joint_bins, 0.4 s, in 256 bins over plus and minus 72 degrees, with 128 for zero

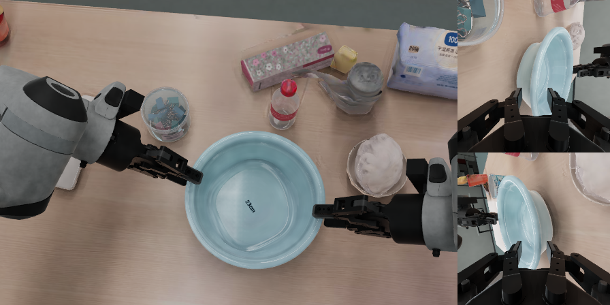R joints 25 2 -42 -163 71 119 -113, 302 -172 90, 9 82 -56, -15 -55 -82, 40. L joints 25 15 -27 -147 -63 125 20, 358 70 82, -18 -80 -58, -13 -56 82, 40. Camera 142 -16 883, 31 2 -95, 6 -100 0

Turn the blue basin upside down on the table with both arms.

128 128 128 128 128 128 128 119 128 128 128 128 128 128 128 121
